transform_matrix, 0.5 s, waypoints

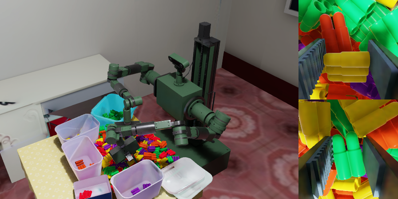R 519 82 65, 3 4 -100, -87 49 -1, 30. L 588 235 72, -30 11 -95, 95 -5 -30, 42. Base. Camera 1170 1266 1306, -46 -68 -56, -83 56 0
right matrix: -0.488 -0.872 0.027 0.519 -0.872 0.489 0.036 0.082 -0.044 -0.006 -0.999 0.065; gripper: 0.030
left matrix: 0.077 0.952 -0.297 0.588 0.993 -0.046 0.112 0.235 0.093 -0.304 -0.948 0.072; gripper: 0.042
base: 0.000 0.000 0.000

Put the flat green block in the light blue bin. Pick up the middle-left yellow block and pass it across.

right matrix: -0.481 -0.877 0.019 0.516 -0.876 0.481 0.034 0.078 -0.040 0.000 -0.999 0.119; gripper: 0.017
left matrix: 0.069 0.952 -0.299 0.598 0.994 -0.040 0.104 0.230 0.087 -0.304 -0.949 0.127; gripper: 0.029
base: 0.000 0.000 0.001
